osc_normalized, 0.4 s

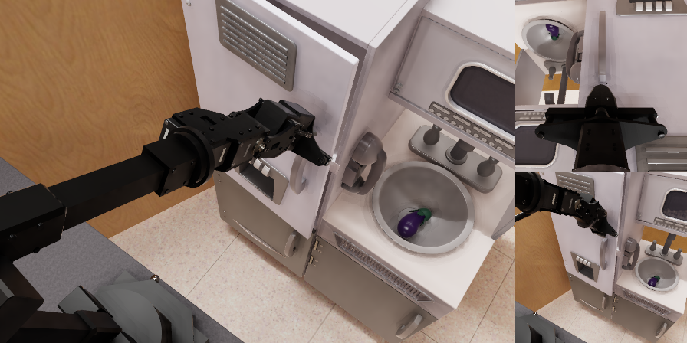R 309 -28 332, 63 -7 -78, 10 99 -1, 0. Camera 25 -172 827, 38 29 -88, 61 -80 0

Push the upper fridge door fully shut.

[0.085, -0.007, -0.004, 0.008, 0.008, 0.055, 1.00]
